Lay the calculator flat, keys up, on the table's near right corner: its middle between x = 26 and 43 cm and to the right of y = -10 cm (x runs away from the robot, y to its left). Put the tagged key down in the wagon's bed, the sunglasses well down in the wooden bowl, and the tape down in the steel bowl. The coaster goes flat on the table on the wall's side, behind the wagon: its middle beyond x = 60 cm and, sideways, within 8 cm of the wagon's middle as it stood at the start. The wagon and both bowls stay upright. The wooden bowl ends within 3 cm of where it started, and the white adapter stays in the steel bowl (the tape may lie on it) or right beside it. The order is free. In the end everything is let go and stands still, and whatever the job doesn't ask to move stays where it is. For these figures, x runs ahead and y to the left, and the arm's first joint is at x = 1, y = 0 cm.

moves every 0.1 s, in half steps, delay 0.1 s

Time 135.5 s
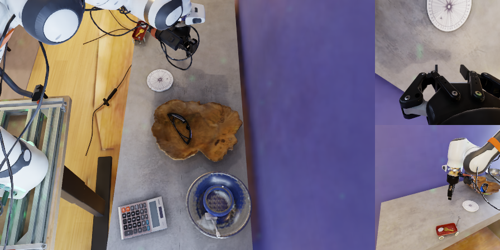C563 R496726444505600504428501569061e426596369

R411464405
R411464405499498504500
R410464403499498504500
R411464406
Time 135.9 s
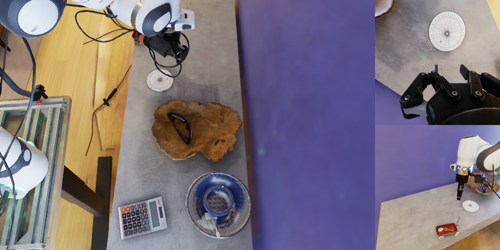C563 R485723433502600502427501569061e421586363

R411468406499498504500
R411470406
R416474411
R433476430
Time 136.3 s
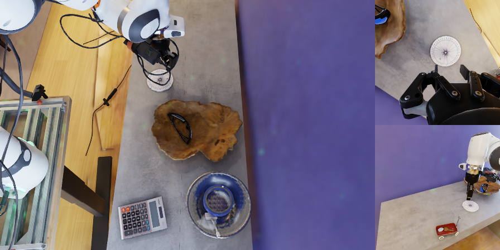C563 R477721424500600500427500568061e416579359

R439480437
R447482445502500500500
R450486448
R455488451
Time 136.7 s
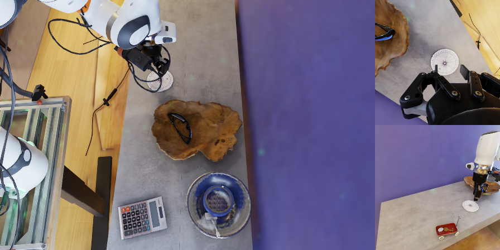C563 R471720417500600500427500568061e413574355

R460488456
R466488461502500500500
R469486464
R469486466
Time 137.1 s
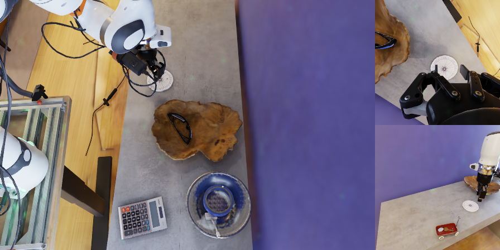C563 R467720413500600499427500568061e411573354

R472486468
R472488468
R477488473
R480488476
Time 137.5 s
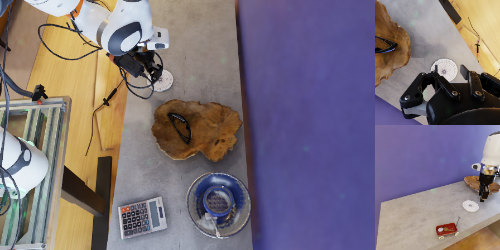C563 R465720411500600499427500568061e410572353

R483486480
R485486481
R486488483
R486488483
R486488483
R486488483
R486488483
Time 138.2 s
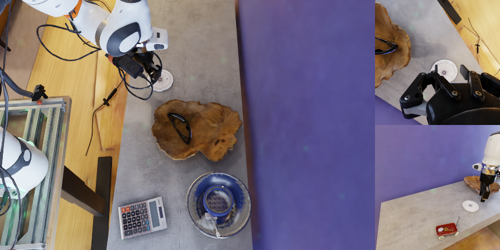C563 R465720410500600499427500568061e409571352

R486490483
R489492488
R492494494
R496498499
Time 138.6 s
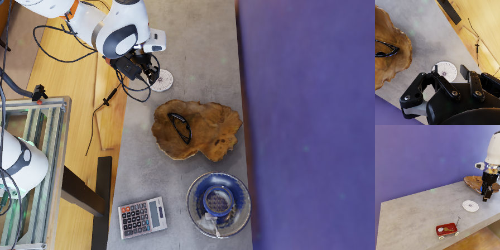C563 R463719408500600500427500568061e407570351

hold
hold
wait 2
R500526502
R502550500
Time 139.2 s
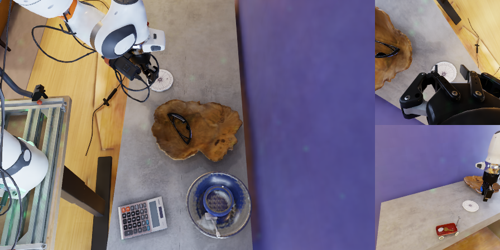C563 R463719408500600500427500568061e407570351

R502574500
R506586501
R510578500
R513570501
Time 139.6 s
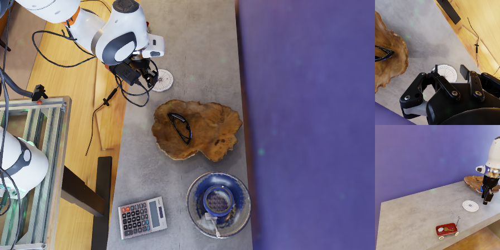C563 R461726407499600502427498568061e411572353

R516560504
R518554508
R517544510
R517540510
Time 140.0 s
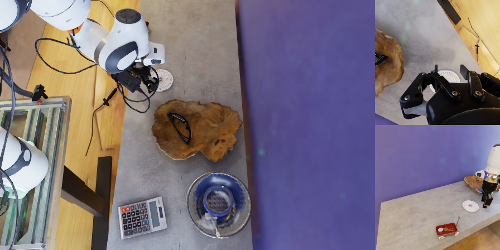C563 R461732407499600502427498568061e415576355

R515538511
R515538509
R515534509
R514534507
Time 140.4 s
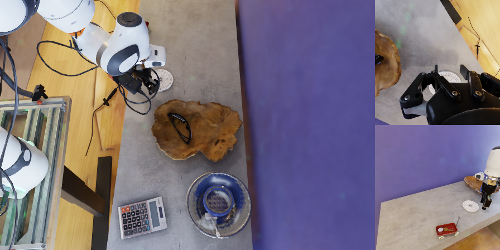C563 R461735407499600502426498568061e416578356

R514536507
R514534507
R514530507
R515524509
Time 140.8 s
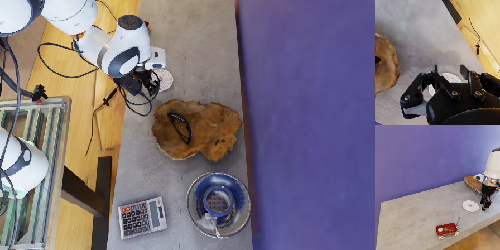C563 R461737407499600502426498567061e417579357

R515520509
R515518509
R514518507
R514520505
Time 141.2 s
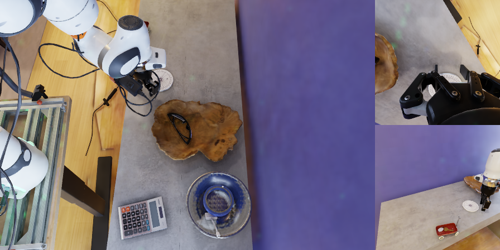C563 R462737407499600502426498567061e418580358

R510518506
R507514504
R505510503
R505506503
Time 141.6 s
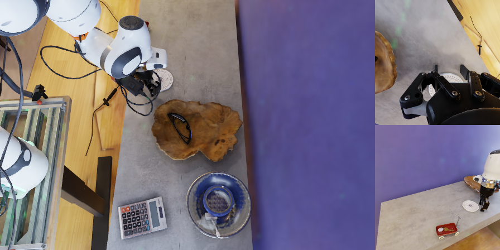C563 R462739408500600501426499568061e418581359

R504504501
R504504501
R504504501
R504504501
R504504501
R502504500
hold
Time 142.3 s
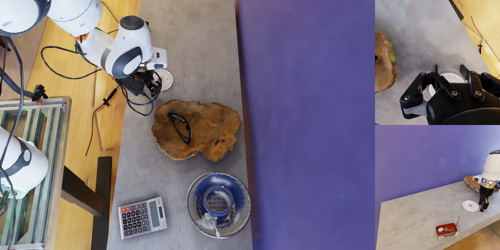C563 R463739408500600501426500568061e419581360

hold
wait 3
R503500503
R506500509
R511500512
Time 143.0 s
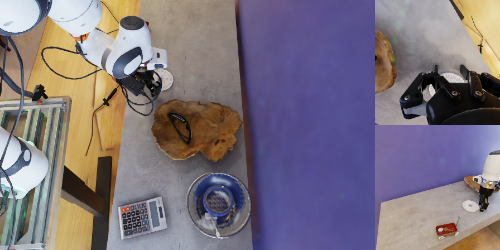C563 R463740408500600500427500568061e419582360

R514500515
R514502517
R514502517
R517502519
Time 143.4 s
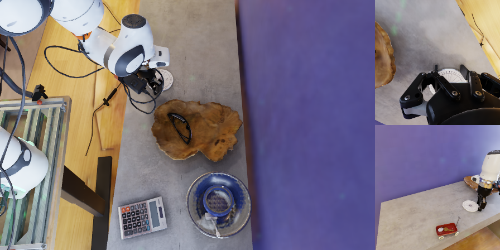C563 R465739410501600501427500568061e419582361

R518502522
R521502526
R521502528
R522502530
